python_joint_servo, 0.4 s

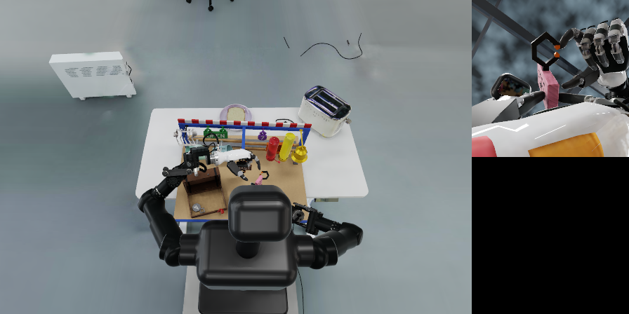R joints 27 -31 20 97 9 47 14, 268 -48 316, 8 20 98, 57 79 -21, 12, tips -43 125 186, -51 167 198, -51 123 149, -71 125 142, -93 128 136. L joints -57 27 -59 -102 52 -40 20, 297 -22 376, -69 -67 -27, 70 -71 -3, 63, tips -1 123 174, 1 206 183, 17 140 131, 32 150 122, 53 158 115. Camera -172 33 1299, 51 1 -86, 3 -100 0
right.servo_j([0.465, -0.549, 0.357, 1.685, 0.160, 0.822, 0.243])
right.gripper.move(0.012)
right.move_thumb(-0.043, 0.125, 0.186)
right.move_index(-0.051, 0.167, 0.198)
right.move_middle(-0.051, 0.123, 0.149)
right.move_ring(-0.071, 0.125, 0.142)
right.move_little(-0.093, 0.128, 0.136)
left.servo_j([-0.998, 0.464, -1.031, -1.780, 0.911, -0.703, 0.349])
left.gripper.move(0.063)
left.move_thumb(-0.001, 0.123, 0.174)
left.move_index(0.001, 0.206, 0.183)
left.move_middle(0.017, 0.140, 0.131)
left.move_ring(0.032, 0.150, 0.122)
left.move_little(0.053, 0.158, 0.115)

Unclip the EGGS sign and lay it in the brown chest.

right.servo_j([0.409, -0.453, 0.397, 1.643, 0.195, 0.876, 0.232])
right.gripper.move(0.000)
right.move_thumb(-0.043, 0.124, 0.186)
left.servo_j([-1.069, 0.451, -0.989, -1.750, 0.929, -0.699, 0.355])
left.gripper.move(0.067)
left.move_thumb(-0.001, 0.124, 0.174)
left.move_index(0.002, 0.205, 0.183)
